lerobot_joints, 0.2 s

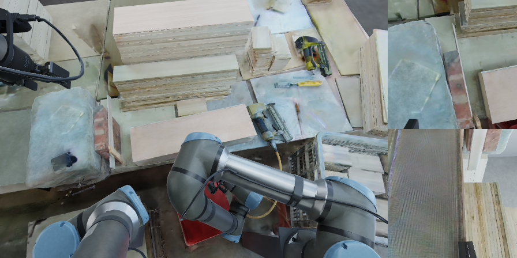R joints -19 -184 -119 121 70 -90, 359 36 91, 60 80 0, 1 0 100, 0. L joints -54 -64 -115 -78 84 30, 387 418 500, 26 2 -96, 10 -99 0, 87. Camera 72 4 938, 42 5 -90, 6 -100 -3
{"right_j1.pos": -18.7, "right_j2.pos": -183.6, "right_j3.pos": -119.0, "right_j4.pos": 121.4, "right_j5.pos": 70.0, "right_j6.pos": -89.6, "right_grip.pos": 0, "left_j1.pos": -53.5, "left_j2.pos": -63.8, "left_j3.pos": -115.5, "left_j4.pos": -78.5, "left_j5.pos": 83.7, "left_j6.pos": 29.6, "left_grip.pos": 100}

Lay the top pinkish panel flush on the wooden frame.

{"right_j1.pos": -19.9, "right_j2.pos": -183.1, "right_j3.pos": -118.3, "right_j4.pos": 120.4, "right_j5.pos": 71.2, "right_j6.pos": -89.8, "right_grip.pos": 0, "left_j1.pos": -53.5, "left_j2.pos": -63.8, "left_j3.pos": -115.5, "left_j4.pos": -78.5, "left_j5.pos": 83.7, "left_j6.pos": 29.6, "left_grip.pos": 100}
